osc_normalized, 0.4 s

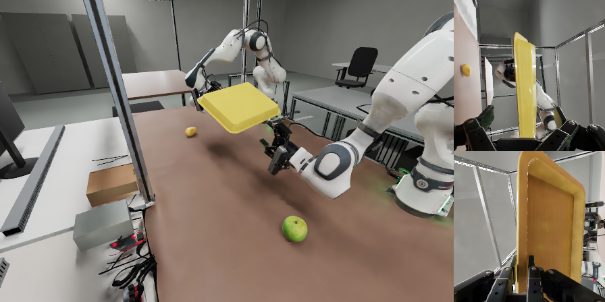R 536 -162 382, -17 91 37, -11 35 -93, 15. L 497 128 283, 17 -94 29, -5 29 96, 84. Camera 964 732 624, -38 -78 -50, -90 44 -1

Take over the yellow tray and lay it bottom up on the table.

[0.000, -0.002, 0.003, -0.001, 0.001, -0.001, 1.00, 0.000, 0.000, 0.000, 0.000, 0.000, 0.000, -1.00]
